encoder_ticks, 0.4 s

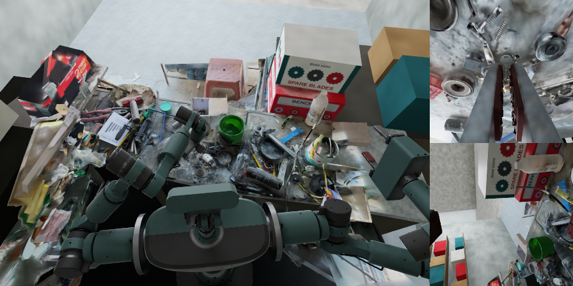R joints 142 31 112 121 117 -77 -51, 179 -490 387, 94 -1 -35, -35 -1 -94, 86. L joints -73 133 75 -76 -16 -68 -75, 413 56 42, 22 23 -95, -73 68 -1, 4. Camera -129 -20 983, 51 -3 -86, -9 -100 -2
3669,2406,3324,3425,3377,1169,1462,86,1219,3556,2896,1183,1865,1277,1195,4

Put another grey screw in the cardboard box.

3669,2406,3324,3425,3377,1169,1462,86,1238,3431,2939,1259,1842,1281,1259,0
